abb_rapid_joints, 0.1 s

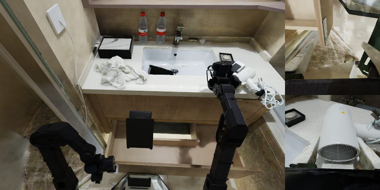R joints -1 92 -126 27 -57 18, 485 -496 696, 49 -84 -22, -86 -51 2, 71. L joints -81 81 -25 26 36 11, 94 214 351, 13 0 -99, -99 0 -13, 101. Camera -67 -26 1205, 64 4 -77, 4 -100 -1
T_ROB_R: MoveAbsJ [-0.7,92.1,-126.4,27.0,-56.6,17.6], vmax, fine, tool0;
T_ROB_R: g_MoveTo 70.9;
T_ROB_L: MoveAbsJ [-80.9,81.0,-24.5,26.4,36.4,11.4], vmax, fine, tool0;
T_ROB_L: g_MoveTo 101.0;

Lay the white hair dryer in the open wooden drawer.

T_ROB_R: MoveAbsJ [0.9,80.3,-107.7,19.0,-62.5,17.5], vmax, fine, tool0;
T_ROB_R: g_MoveTo 30.4;
